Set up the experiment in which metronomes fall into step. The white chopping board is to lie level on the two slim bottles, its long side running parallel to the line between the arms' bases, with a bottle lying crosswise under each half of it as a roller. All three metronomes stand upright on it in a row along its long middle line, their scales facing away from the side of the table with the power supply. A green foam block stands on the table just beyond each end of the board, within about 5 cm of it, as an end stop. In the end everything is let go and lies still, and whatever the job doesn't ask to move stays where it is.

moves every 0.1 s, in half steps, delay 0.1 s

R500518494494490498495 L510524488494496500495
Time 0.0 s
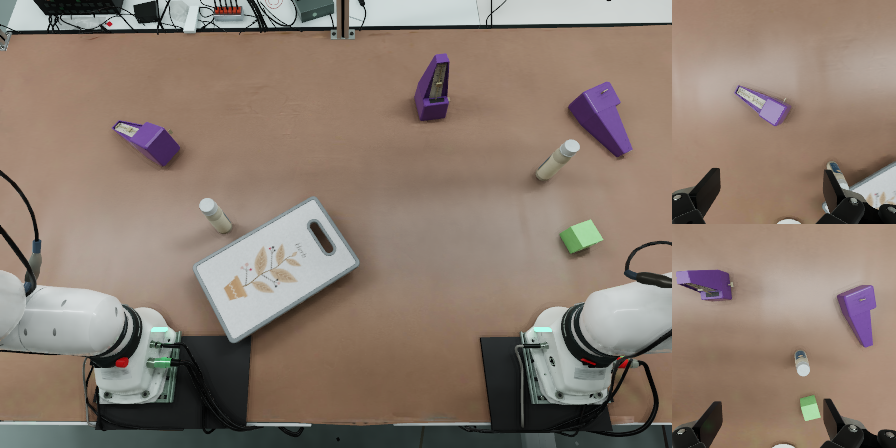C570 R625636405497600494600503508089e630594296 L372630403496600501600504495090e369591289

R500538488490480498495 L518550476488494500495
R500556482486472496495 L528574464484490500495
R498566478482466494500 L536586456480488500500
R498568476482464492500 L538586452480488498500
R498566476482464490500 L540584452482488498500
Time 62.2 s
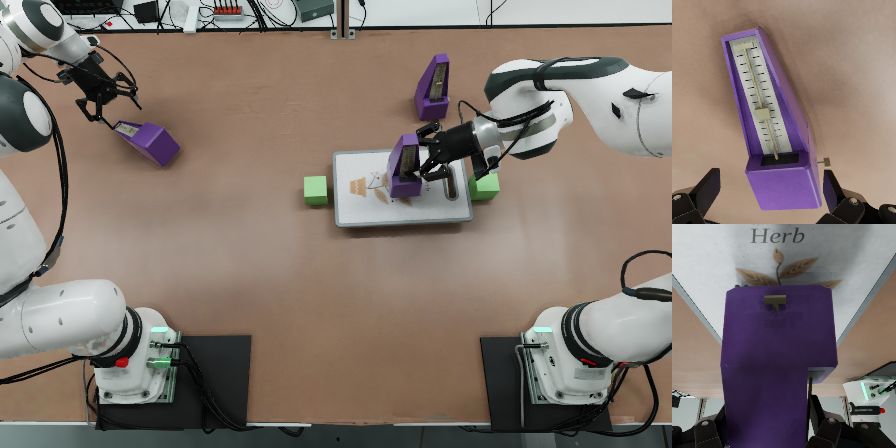C570 R533718369417555495506500400068e619595296 L345734411540583461569501573090e352627335

R496502512500506504490 L470490534494476488500
R496500512500506504490 L474486532494478488500
R496500510500506504490 L476484528496480488500
R496502510500506504490 L482484524498484490500
R496504510500506504490 L486484522498486490500
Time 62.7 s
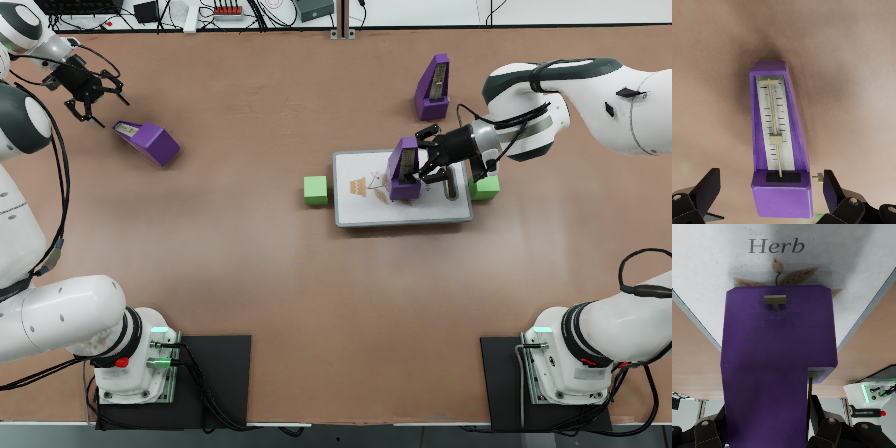C570 R533720369417555495506500400068e619596298 L337735414550579464558501582090e344636338

R496504510500508504490 L492482520498488492500
R496504510500508504490 L494482520498490492500
R496504508500506504490 L494482518498490492500
R496500508500506504490 L496482516500492492500
R496502508500506504490 L500482514500494492500
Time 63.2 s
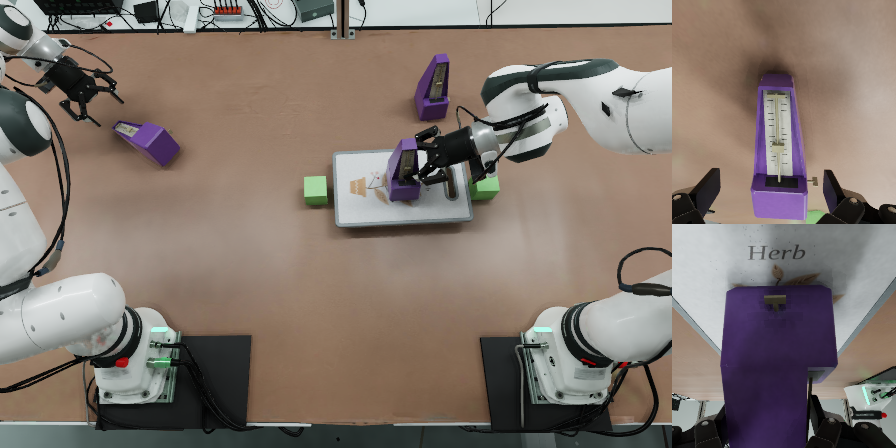C570 R533722369417555495506500400068e618596300 L333736416554577466552502586090e341640339

R496504510500506504490 L506480512502496494500
R496504508500506504490 L510480512502498494500
R498504508500506504490e490502502 L512478510
R498504508500506504490 L512478510
R498504506500506504490 L508482508
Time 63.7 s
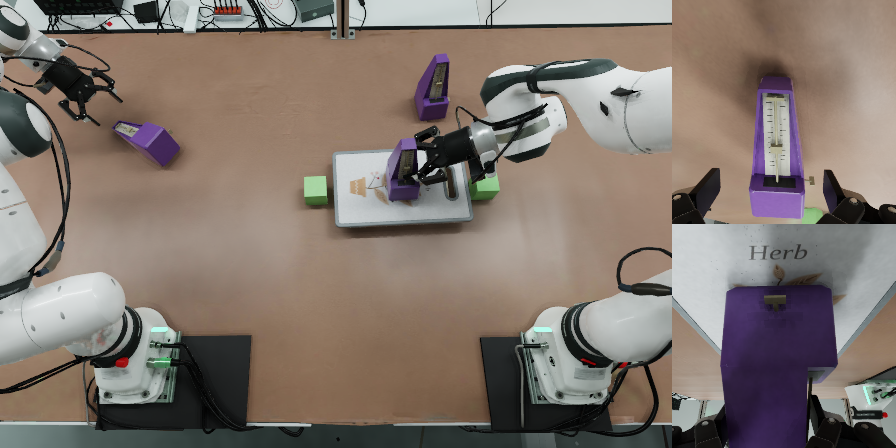C570 R532722369417555495506500400068e618596300 L334735417556576467550501586090e340642339

R500504506500506502490 L502490504
R500504504 L502496502
R502504504
R504504502
R504502500
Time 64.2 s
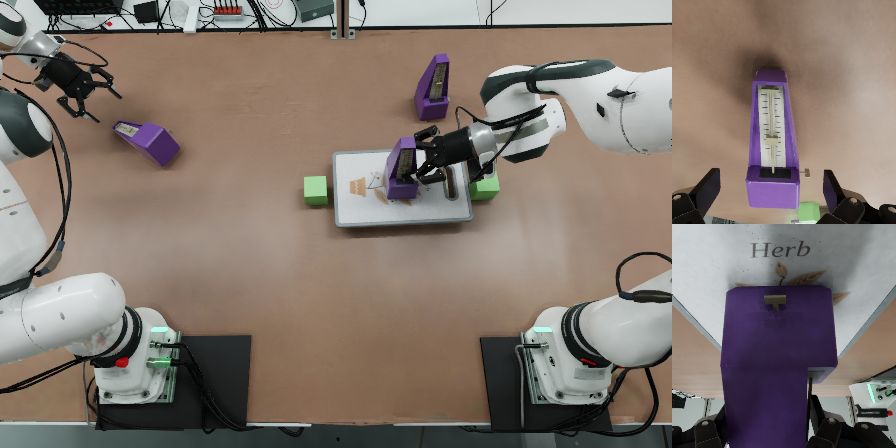C570 R532722370416554497503500400068e617597300 L334733418557576467550500587090e340642339

R504502498
R504502496
R504502496
R504502496
R504502496
R504502496
R504502496
R504502496
R504502496
R504502496
R504502496
R504502496
R502502498500500500522 L514524488
R502500498500500500522 L530546478
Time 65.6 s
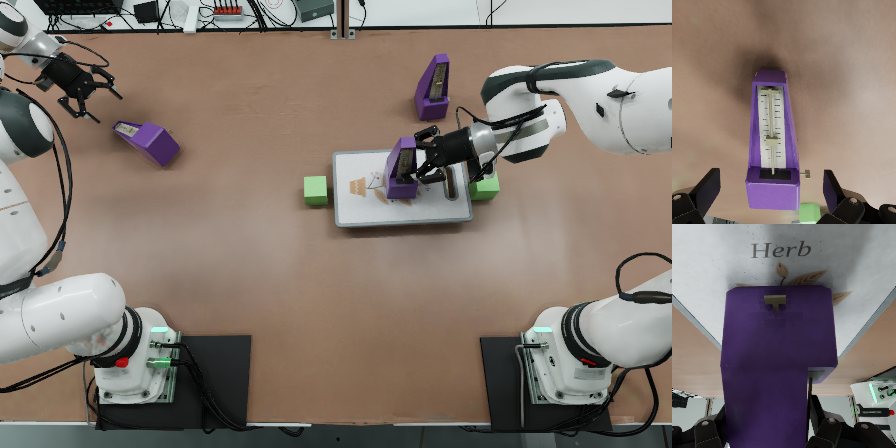C570 R532722370416554498503500400068e617597300 L334734418556576467550500586090e341642339

R500498500500500500522 L546568468
R500498500500500500517 L548564466
R496492504 L554562458
R494490506 L556556456
R492490506 L558554452
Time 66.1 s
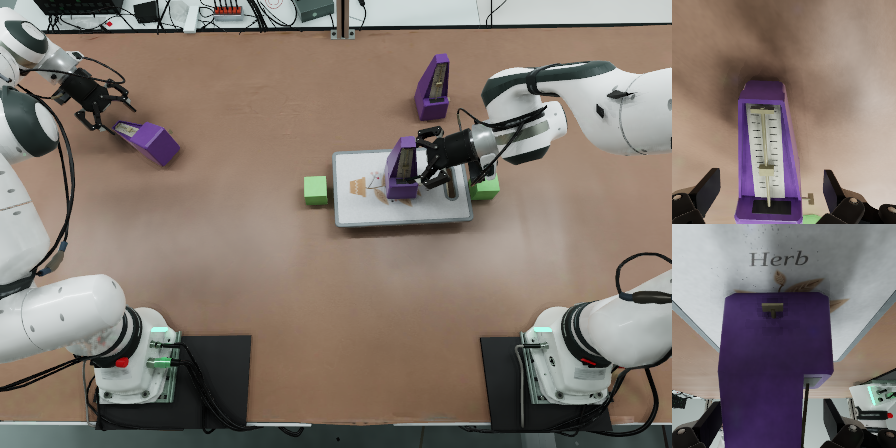C570 R533723370416554498503501400089e617597300 L340746415557575467550500586090e343642340

R518474506 L554544454
R542458508 L548536456
R564442514498494498500 L534518466
R578428514498488496500 L524504474
R582420514496484494500 L516494482
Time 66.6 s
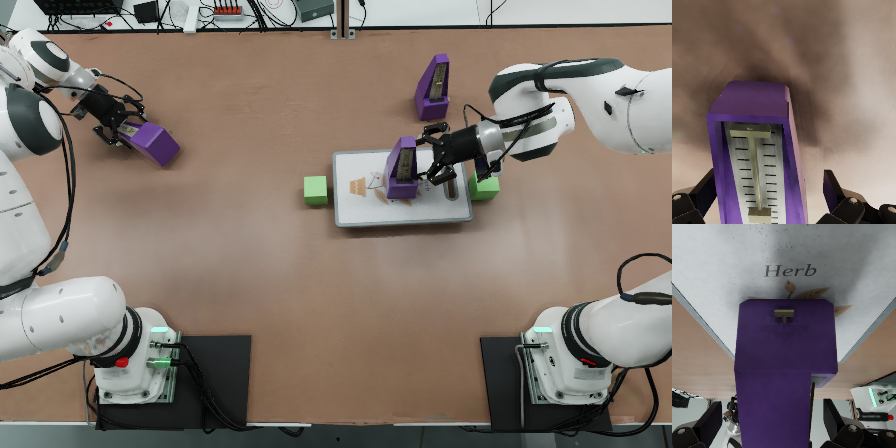C570 R538721372417555498504502400089e619596299 L347756410557575466550501586090e346639340

R568428526496474486495 L514490486
R552438540496464480495 L514490486
R530452556498458474495 L514492486
R516464570500454472500 L514494484
R508478578500454470500 L512498484498500500460
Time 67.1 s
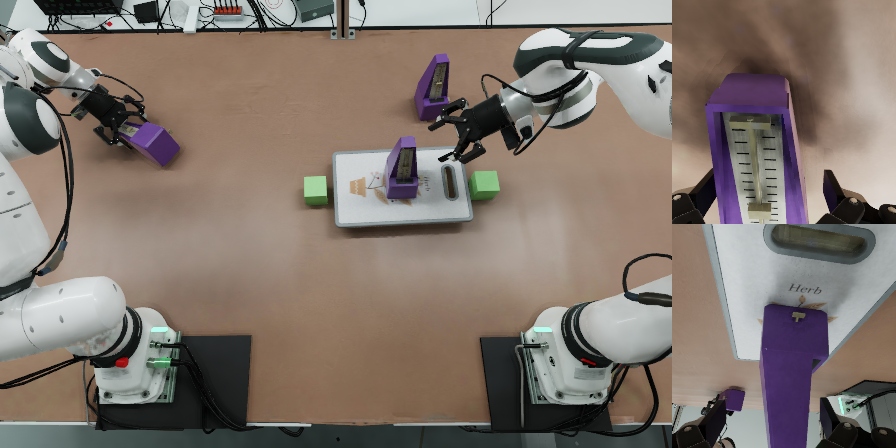C570 R550710377425564484524504403084e623594296 L347755409556576467550500586090e346638340

R508492582500452470500 L508502486498500500460
R512500586500452468500 L504506490498500500460
R514502588502452468500 L500508496500500500460
R516500590504454468500 L498508498500500500460
R516498592508454468500 L498508500500500500460
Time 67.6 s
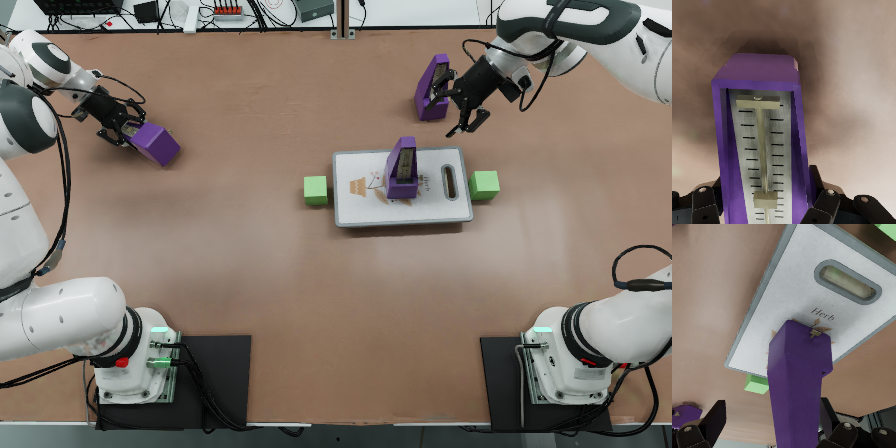C570 R552706389444576468553504415084e620600307 L349754408557576467550500587067e347635338

R516496590510454468500 L496484500500500500460
R516494590512454468500 L494462502
R518494590516452470500 L494432502
R522494592518452472500 L494402502
R520500572512466478500 L496408500
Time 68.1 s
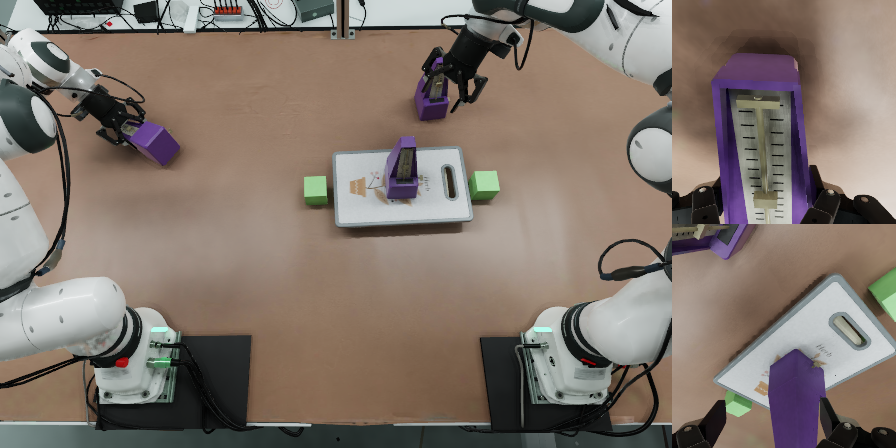C570 R553703402467587463576502435084e615608319 L349752408556576468550499587067e347634338

R522498572512466480500 L496424494
R528498576516462478500 L496448490
R532494584520456478500 L496468488492500500490
R528490590524454478500 L496476490492500500490
R526490592526454478500 L496478492492500500490
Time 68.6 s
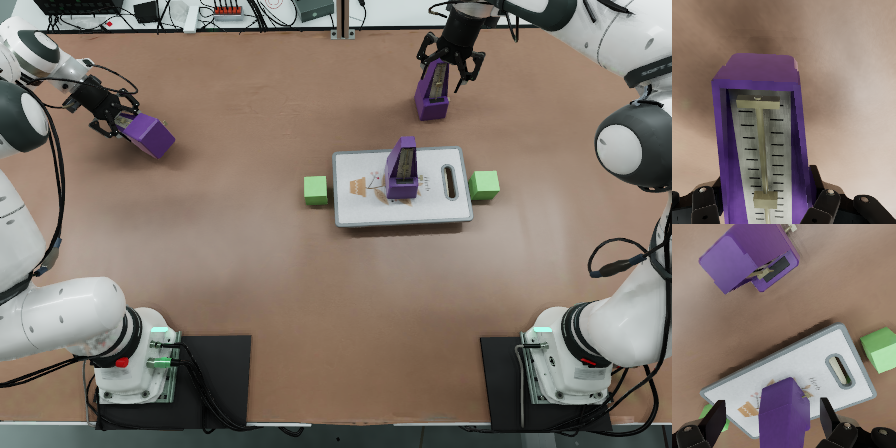C570 R555701413483593468590502457084e610616326 L349744408557576469550498586067e348629336

R528490592526454480500 L494480498
R528490592528454482500 L492482502
R530490590528456482500 L492486506
R528494570520470486500 L494492506
R526494568520474488500 L498498504
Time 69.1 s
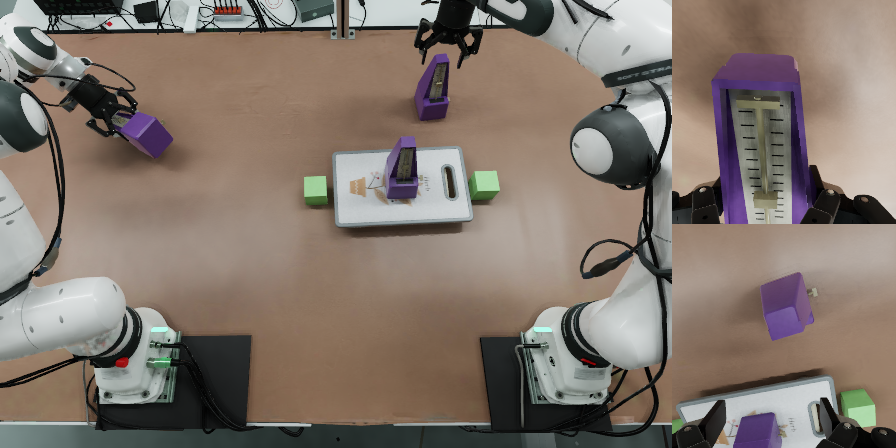C570 R556698425497598481599501487084e606622329 L348742407557575467550500586067e348629336

R526496566520476490500
R526496566520476490500 L500506500
R524498554516482490500 L500506500
R522498548514486490500 L500506500
R522500546514488490500 L500506500
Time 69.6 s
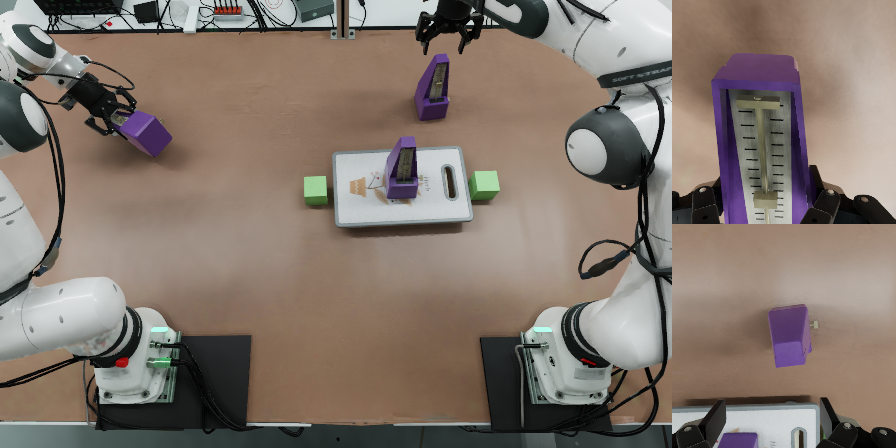C570 R558696433500600490600500504084e605623330 L348741408556575467550501586067e348629336

R522500546514488490500 L500506500
R522500544514490492500 L500504500
R522500542512490492500
R524500540512490492500
R524502534510494490500
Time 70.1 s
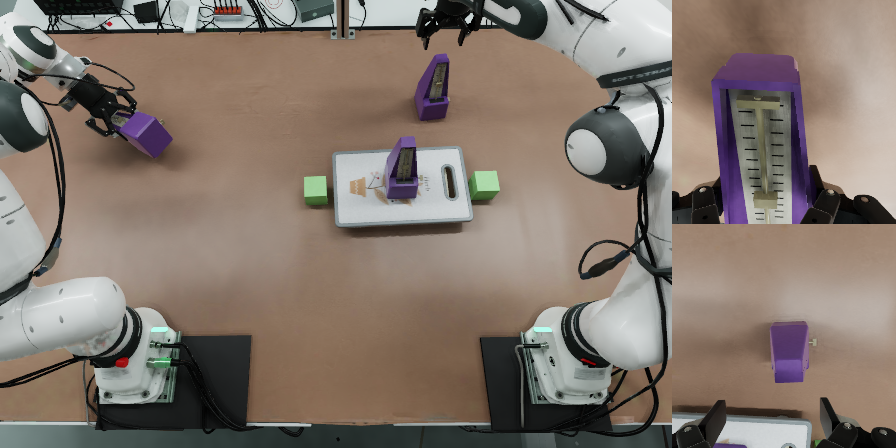C570 R558695437501600497599500513084e605623330 L348742407557575466550501586067e348630336

R522504528508498490500
R522504522506500492500
R520506520504502492500
R520506520504502492500
R516506516504504494500
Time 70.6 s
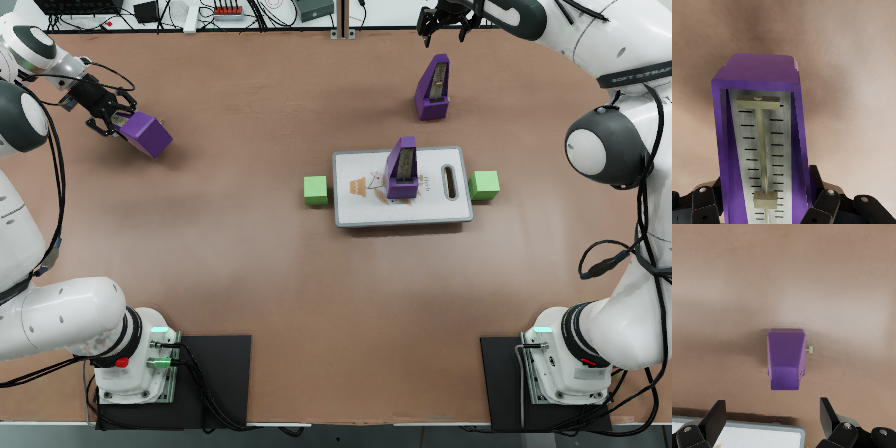C570 R559695440503600499599497516084e605624330 L348742408557575466550501586067e348630336

R510504514502504496500
R504500510
R500498506
hold
R502498496
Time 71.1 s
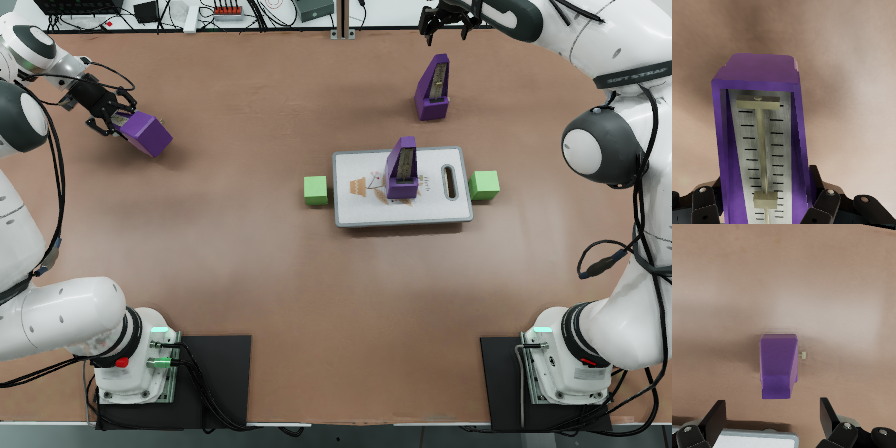C570 R560696442505600501599495516084e605625331 L348742408557575467550501586067e348630336

R502498494
R502498494
R502498494
hold
hold
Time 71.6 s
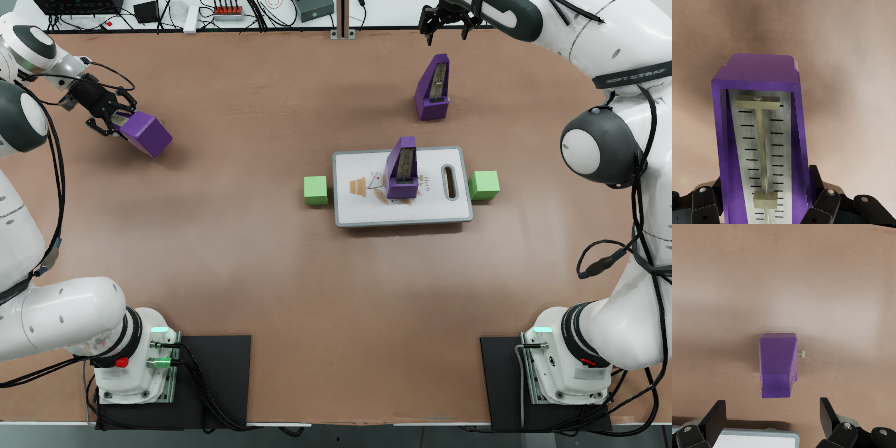C570 R561696442505600501599495515084e605625331 L348742408557575467550501586067e348629336

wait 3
L518498504504502504490
L538494508508506508490
R500530498 L564490510512510514490
R502558500 L586482506514512520490
R502586500 L598474498514514524490
R502598504 L604468490514514526490
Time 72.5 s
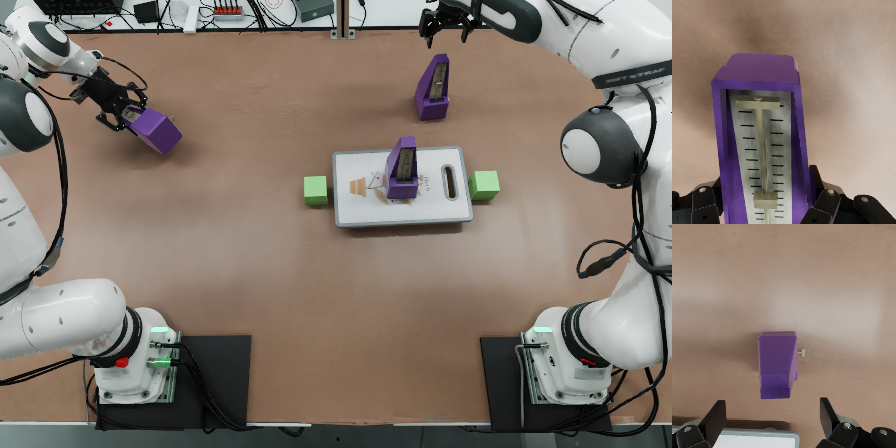C570 R561699441505600500599495515084e605626332 L356742412552580469555497584067e352627335

R502600504 L600466486514512526490
R502592504 L594468484514510526490
R502570504 L590472482516510524490
R502552504 L588474482516510524490
R504536504 L588474482518510524490
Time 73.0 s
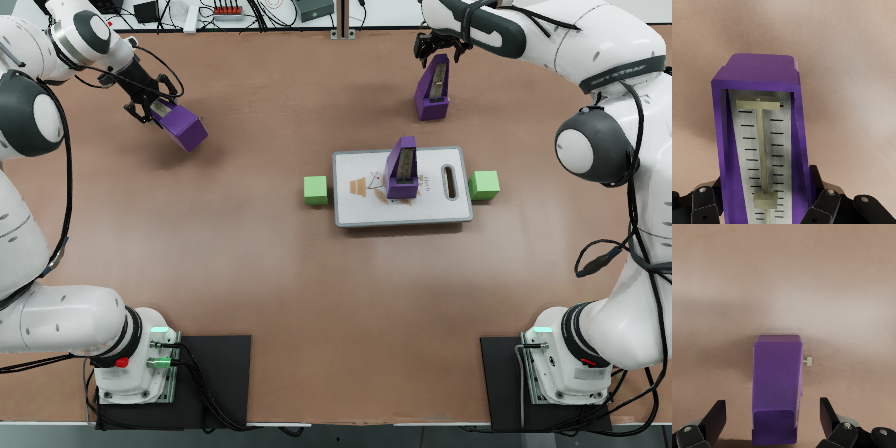C570 R561716441505600499599495515084e604628333 L375738415537589473564497577067e365618330

R504522504 L588474482518508524490
R504512504 L588472482520510524490
R502508504 L588470480520510524490
R502506506 L586470478522510524490
R502506506 L586470478522510522490
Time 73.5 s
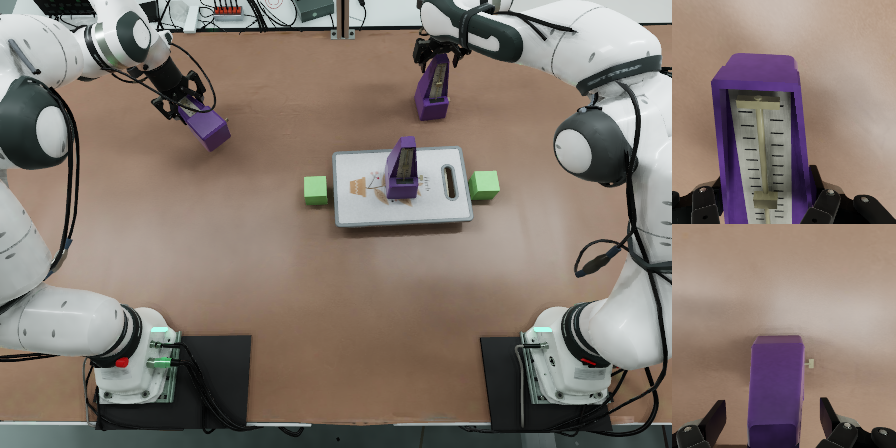C570 R561719441505600499599495515084e604628333 L394735416523596481571497570067e374611324

R502506506 L586470478524510522490
R502506506504502502490 L584470476524510520490
R502506504504502500490 L584470476524510520490
R504502500502502500490 L584468474526512520490
R504500498500500500460 L584468474526512518490
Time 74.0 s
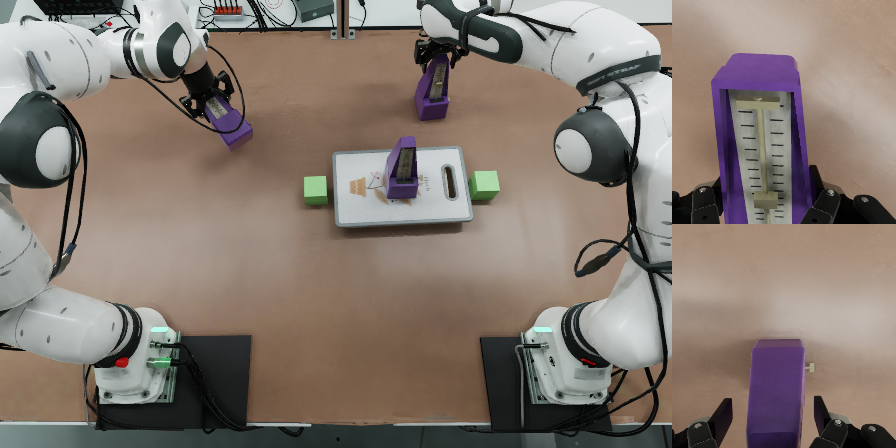C570 R561720442505600500599495515074e604628333 L412731415509599493578497563067e382607317

R502496496500500500460 L584466472528512518490
R500494496500500500460 L584466470528512516490
R498494496500500500460 L584466468528512516490
R498494496500500500460 L584466466530512514490
R498494496500500500460 L582466466530512514490
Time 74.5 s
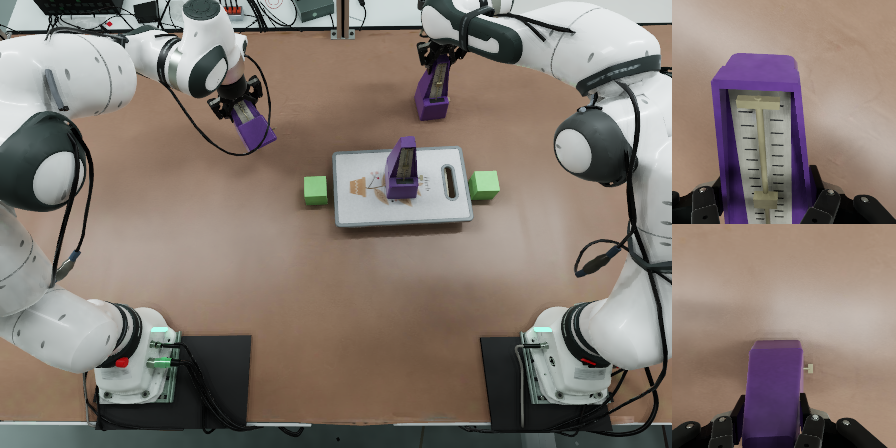C570 R562721442505600501599495514049e604628333 L429727412497600508584498554067e388604311

R498496496500500500460 L580466464530512512490
R498496496 L578464464530514512490
R498472496 L578464464532514512490
R498448496 L578464462532514510490
R498418498 L578464458532514508490
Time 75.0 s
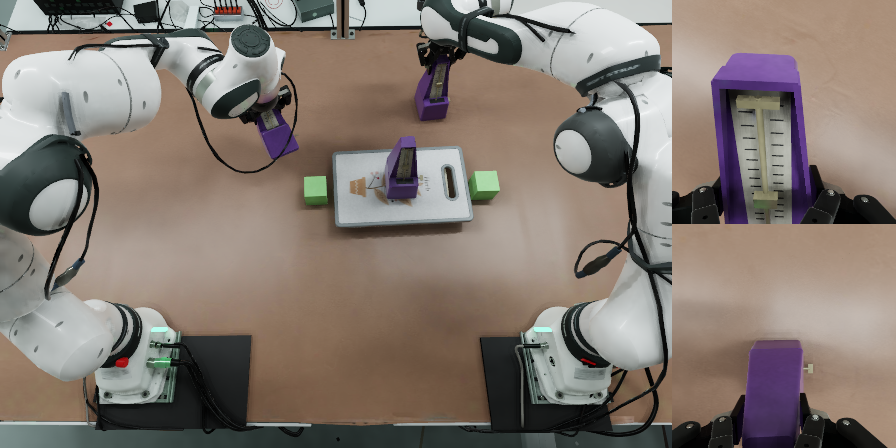C570 R562720442505600501599495515049e604628333 L447723407489596526590498544067e394602305

R498396496 L580464456532514508490
R498414498 L578462452532514506490
R496442502 L578462452530516506490
R496474506 L576462448530516506490
R494494506 L574462448530516506490
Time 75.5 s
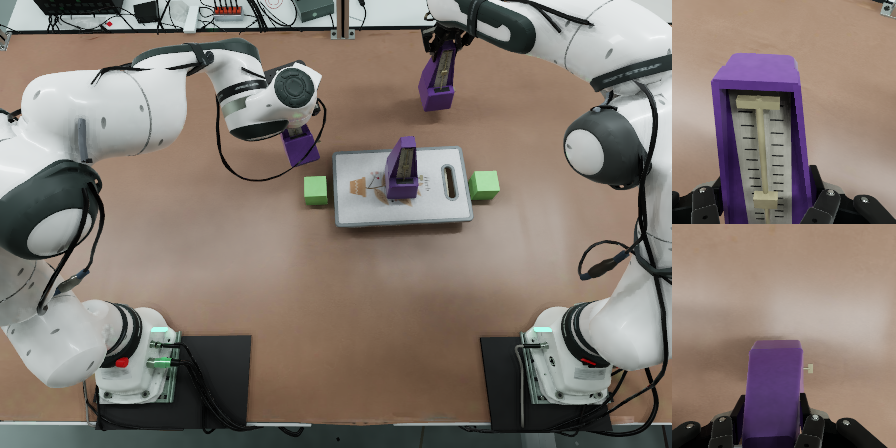C570 R562707441505600501599495514049e605624330 L463719401487588545594497534067e399601300

R494498508 L570462444532516506490
R494500510 L570462442532516506490
R494500512 L568462440532514506490
R496502512 L566462438530514504490
R498502508 L566462438530516504490
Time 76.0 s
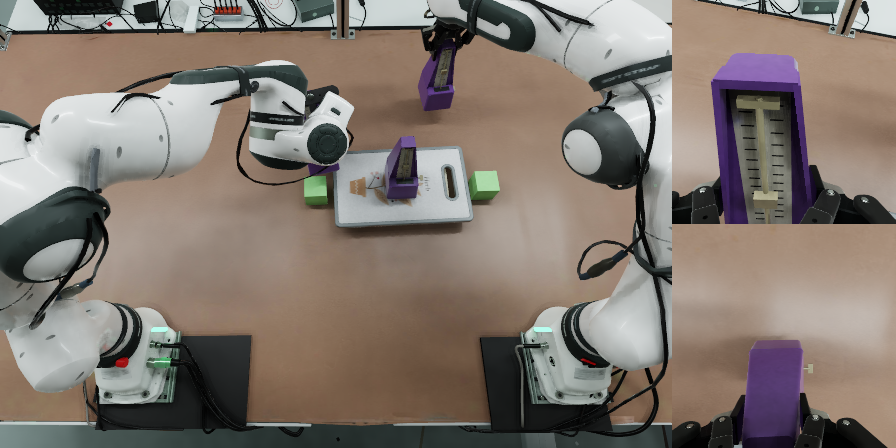C570 R562707441505600500599495514049e605624331 L479715392488577563597496523067e403601294

L568462438532516504490
L568464438532516502490
L570468434532516502490
R502496496 L570480432532516502490
R502498496 L570494432530516502490
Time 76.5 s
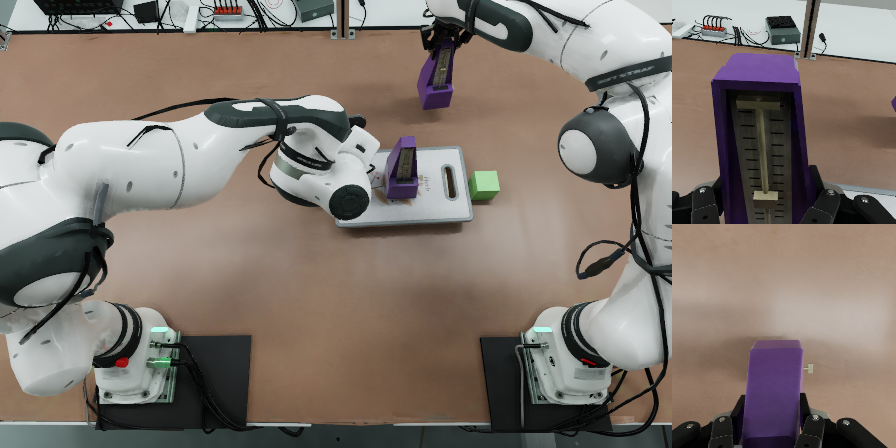C570 R561707442505600501599495514049e604626332 L493709381494563577599495512067e407602289

R502498496 L560522442526514502490
R502498496 L548540456520510502490
R502498496 L536546474516508500490
R502498496 L524544490512504500490
R502498496 L516536498508502498490
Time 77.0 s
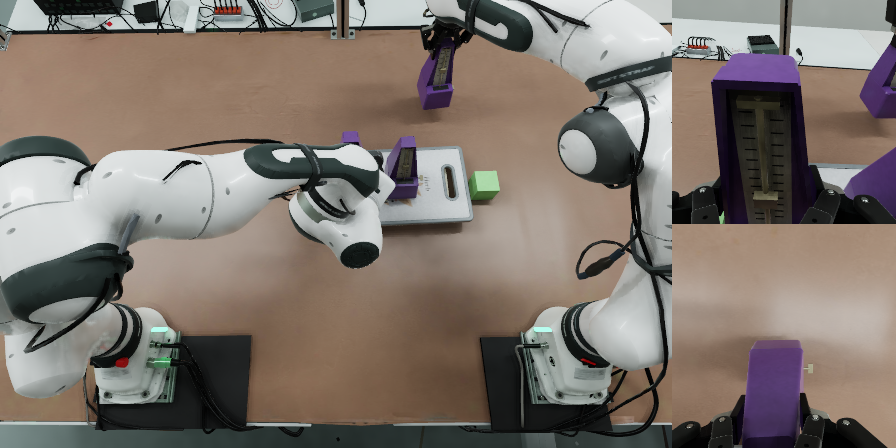C570 R561707442505600501599495514049e604626332 L501714371499553585600496504067e413605286

R502498496 L512522502506502498490
R502498496 L512516500
R502498496 L510510500
R502498496 L510510500
R502498496 L508512498
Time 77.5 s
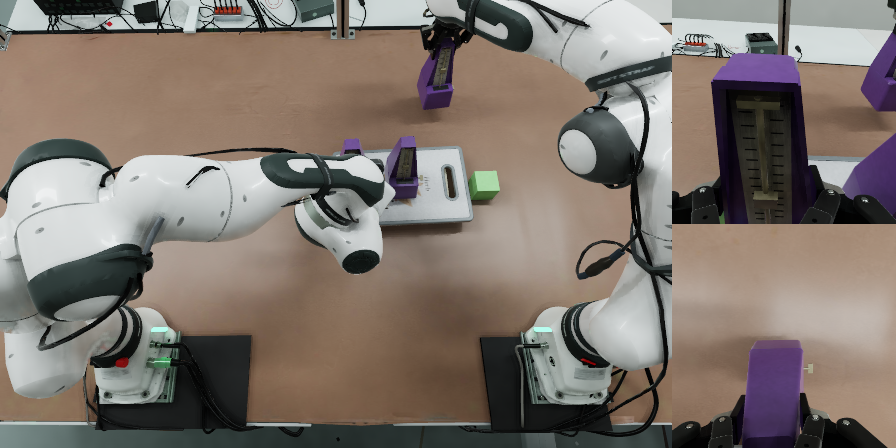C570 R561707442505600501599495514049e604626332 L502720371499552586600496504067e417608287

R502498496 L508514498
R502498496 L508510498
R502500496 L510508498
L508514498
L508512498
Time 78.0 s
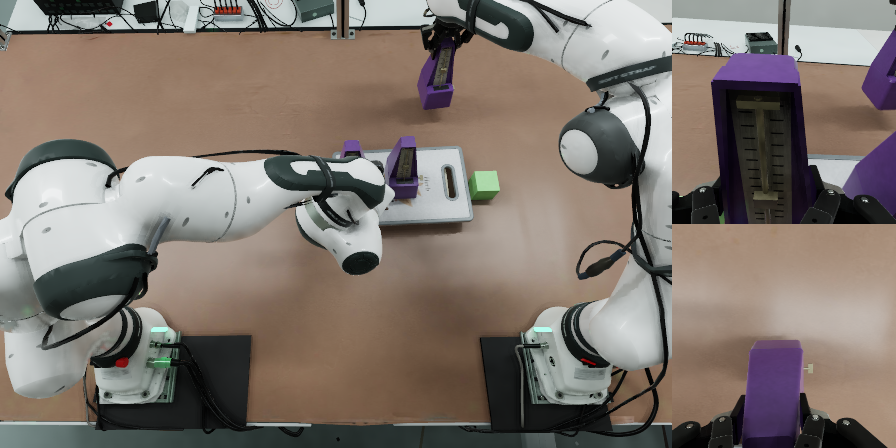C570 R561707442505600501599495514049e605626331 L502721371499551586600496504067e418608287

L508512496
L506512496
L506512496
L506512496
L506512496
L506512496
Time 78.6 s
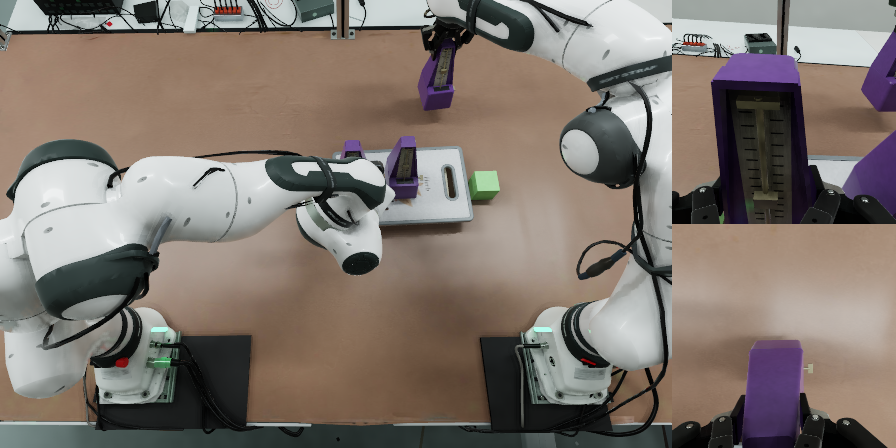C570 R562707441505600500599495514049e605625331 L502721372499551586600496503067e418609287

L504512496
L502512496
L500512496
L498512496
L498512496
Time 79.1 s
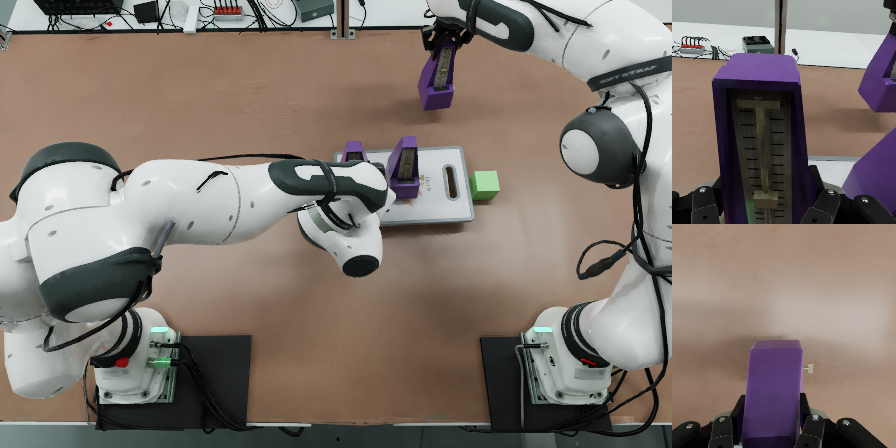C570 R562707441505600500599495514049e605625331 L503721372500549587600495503067e419609287

L498512496
L498512496
R500494484 L498506498498500500523
R502490466500504500490 L500500500500500500523
R506482436 L500500498500500500523
R508474412500508500490 L500498498500500500517
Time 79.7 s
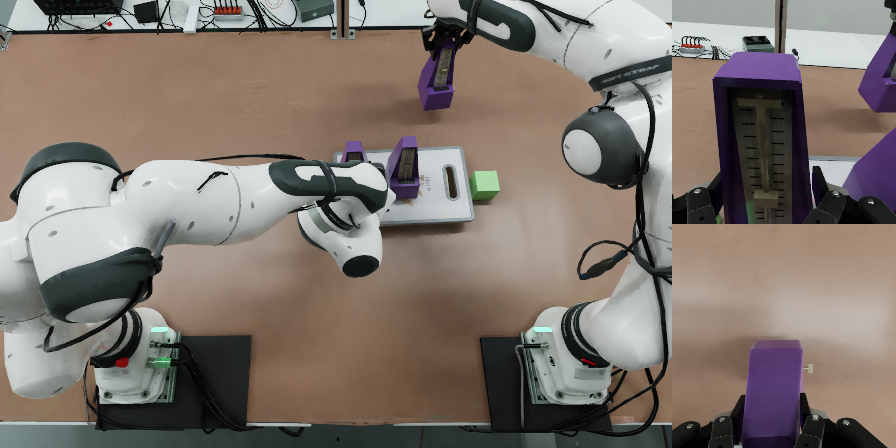C570 R562706440505600501599495515049e605623330 L503722371500549587600495503079e419609287

R510470394500512498490 L500484484
R512468384500514498490 L502468468
R512472390500512498490 L500448446
R514476400500512498490 L494430430
R514480414502510498490 L488418418
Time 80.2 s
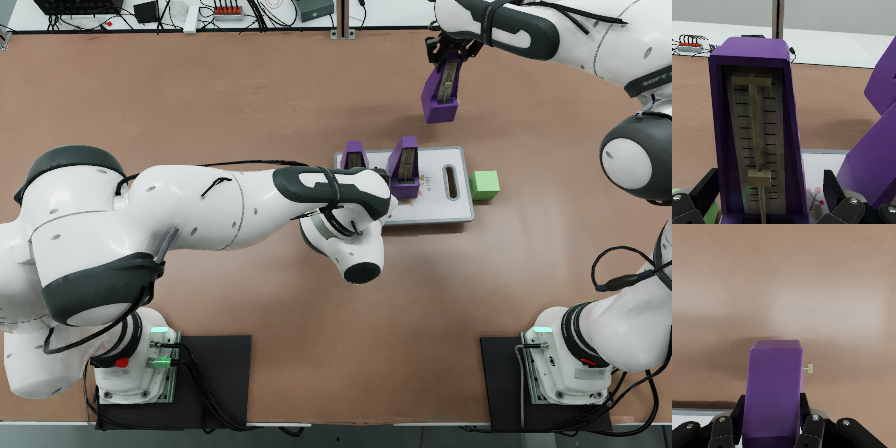C570 R562701425504600500599496511049e608610318 L505722368501549587600494502090e419609285

R512484418502510498490 L476404424
R510484420502510498490 L468394436496498504500
R508486428502510498490 L462400454496498508500
R506484420502510498490 L460426472496498508500
R506484414504510498490 L460454482496500508500
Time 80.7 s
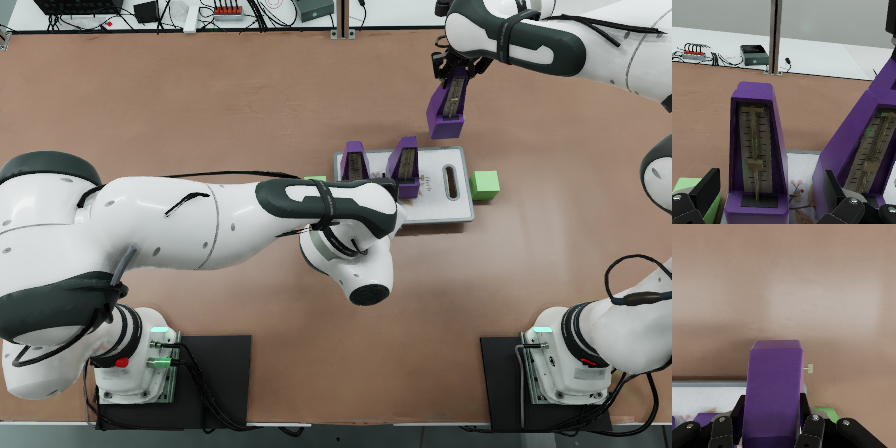C570 R564699411505600499600496507049e613601307 L508708357502547588600492502090e414604281

R504486404504508498490 L462478486494500508500
R504486396504506498490 L466488488494500510500
R504490392504506498490 L470488488494500510500
R504492392504504498490 L472486490494500508500
R504496394506504498490 L476484492496500506500
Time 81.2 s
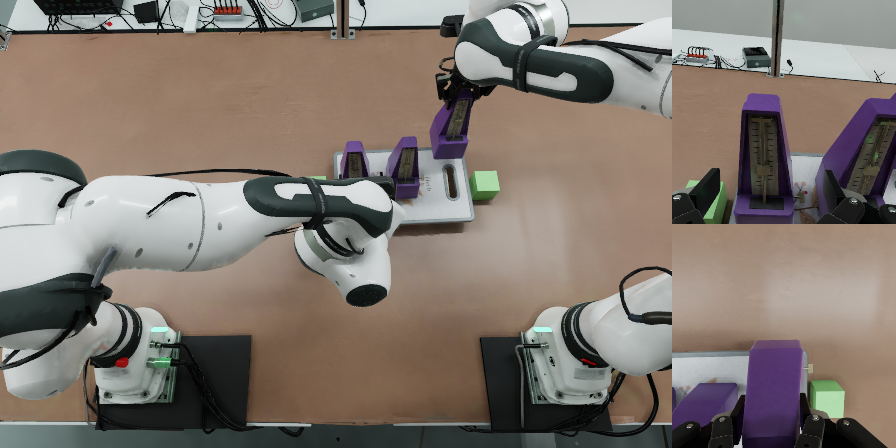C570 R565698394505600498600496505049e617595295 L506705356501548588600493502090e411602280

R502498396506504498490 L480484494
R502502402506504498490 L486488496
R502504414506502498490 L492496500
R500504430506502498490
R500512456506502498490 L502506502
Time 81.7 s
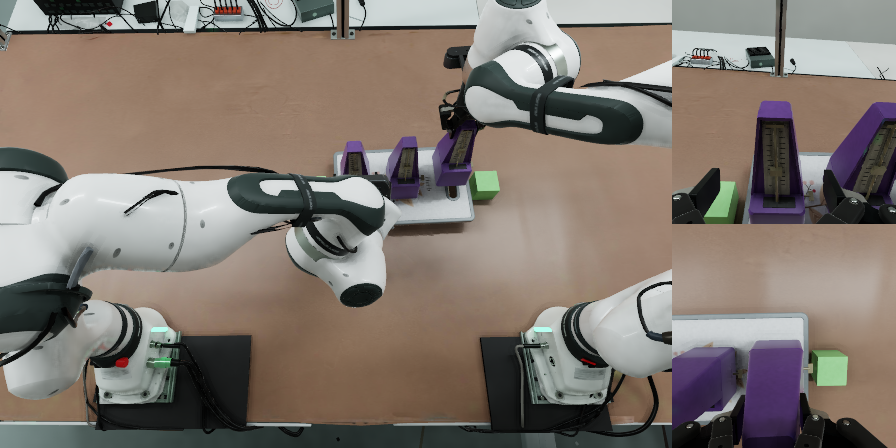C570 R566700376505600498600495505049e623591283 L503703355501549587600495502090e407599279

R498516478506504498490 L506506502
R496512494506504498490 L508506502
R492512502506504498490 L508506502
R490508506506504498490 L508506502
R490506508506502498490 L508506502
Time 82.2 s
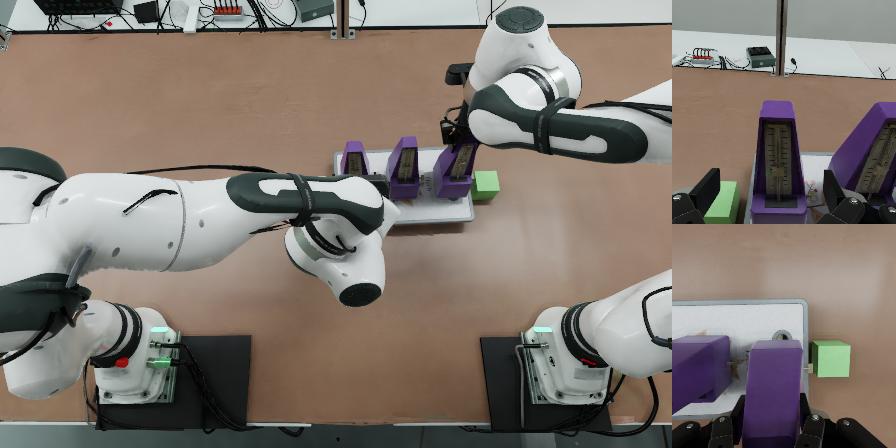C570 R567705370504600498600496504049e625590279 L502703355500550587600496502090e407599279

R490508508 L508504502
R488510508 L508502502
R488506510 L508500502
R488506510 L508498502
R488506512 L504498502
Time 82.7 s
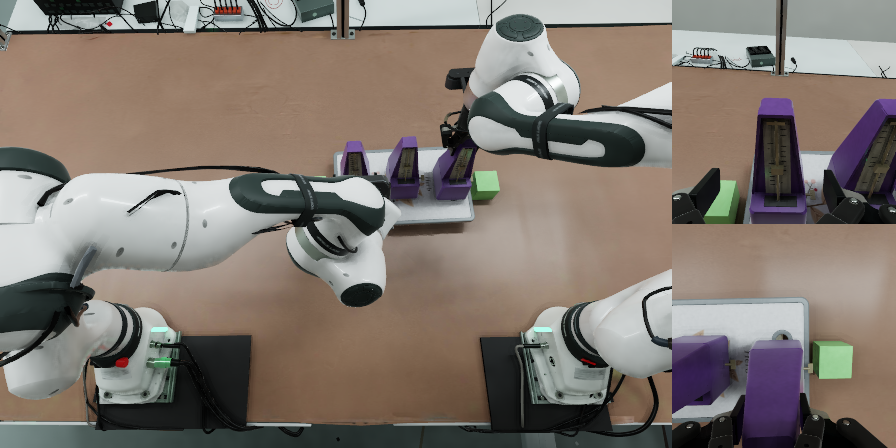C570 R567707370504600499600496504049e625590279 L503704355500550587600496502090e408600279

R486506512
R486506512
R486506512
R486506512
R486506512
R488506512
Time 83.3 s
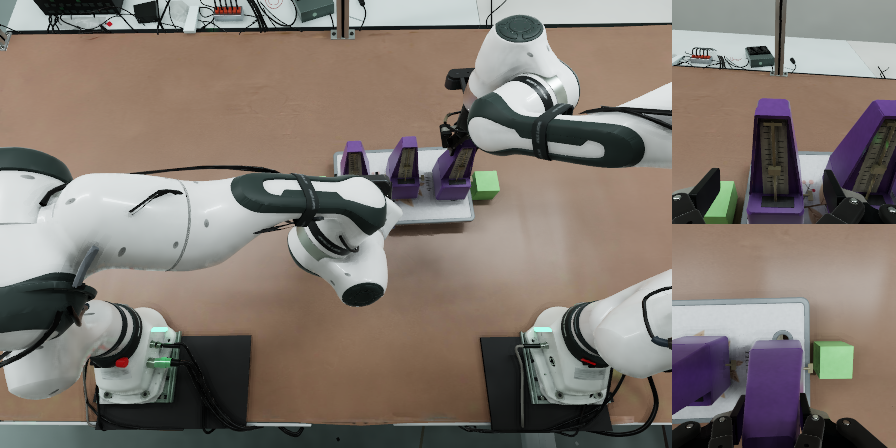C570 R566707370504600500600496504049e625590280 L503703355500550587600496502090e408600279

R494504512
R496504512
R498504512
R498504510
R500504508
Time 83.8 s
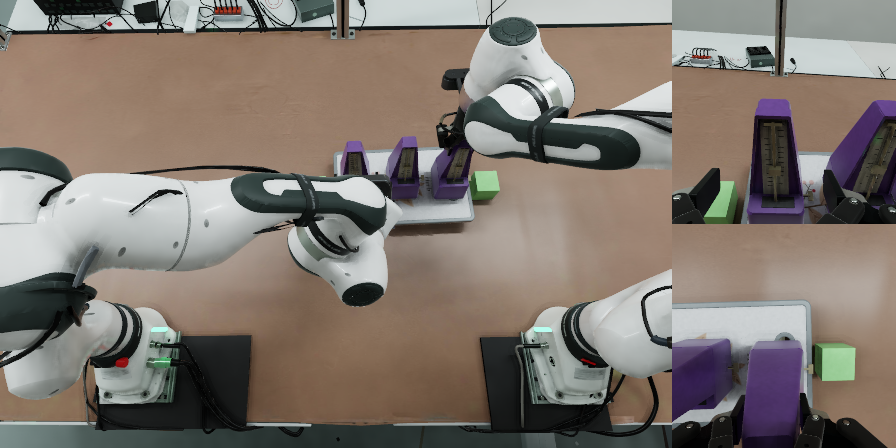C570 R565708370505600501600495503049e624590280 L503703355500549587600496502090e408600279

R502504506
R504504504
R504504504
R504504502
R504504502
R502500500500500500525
R500498498500500500525
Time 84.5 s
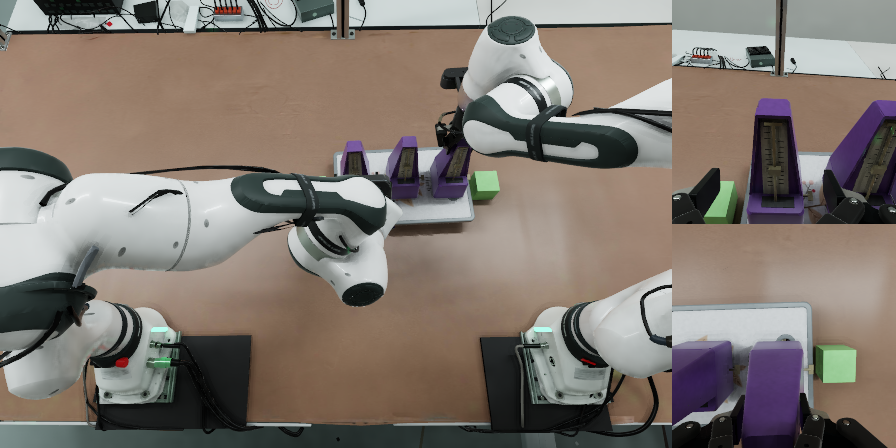C570 R565708371505600501600495503049e624590281 L503703355500549587600495502090e408600279

R500498498500500500525
R502498498500500500520
R502464496498500500507
R500430494
R500384492
